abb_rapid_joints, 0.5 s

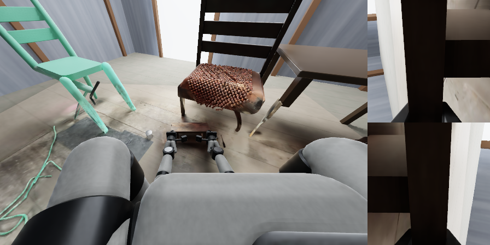R joints 13 -5 -2 -78 -98 2 2, 595 -135 37, 94 0 -35, 35 0 94, 18. L joints 13 -4 -1 -78 -97 1 3, 595 144 36, 94 0 -34, -34 0 -94, 18. Torso joints 54. Base. Camera 61 60 691, 70 0 -72, 0 -100 0
T_ROB_R: MoveAbsJ [13.2,-4.9,-2.0,-78.1,-98.4,2.2,2.3], vmax, fine, tool0;
T_ROB_R: g_MoveTo 17.9;
T_ROB_L: MoveAbsJ [12.8,-3.8,-1.3,-77.9,-97.2,1.2,2.8], vmax, fine, tool0;
T_ROB_L: g_MoveTo 17.9;
Set_torso [53.7];
Set_base [0.0,0.0,0.0];

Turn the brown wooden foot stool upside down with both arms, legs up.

T_ROB_R: MoveAbsJ [13.7,-4.8,-2.4,-79.0,-98.4,2.5,2.3], vmax, fine, tool0;
T_ROB_R: g_MoveTo 10.7;
T_ROB_L: MoveAbsJ [13.0,-3.6,-1.2,-78.4,-97.0,1.4,3.1], vmax, fine, tool0;
T_ROB_L: g_MoveTo 10.5;
Set_base [0.1,0.1,0.0];
